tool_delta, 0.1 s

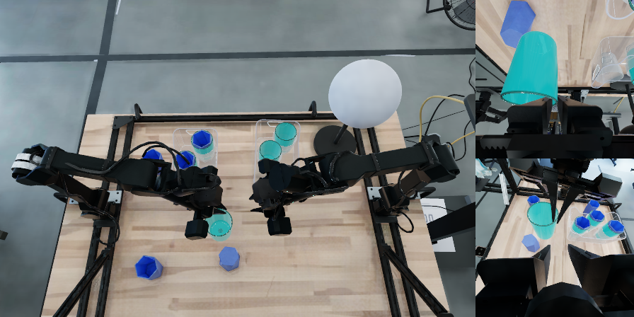R 38 761 235, -67 74 -4, -11 -5 99, 27. L -47 791 226, 69 72 -12, 11 6 99, 6. Camera 1018, -1 90 43, 100 1 0

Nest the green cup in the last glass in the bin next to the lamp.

R511483504502500498501 L481525511487498486494
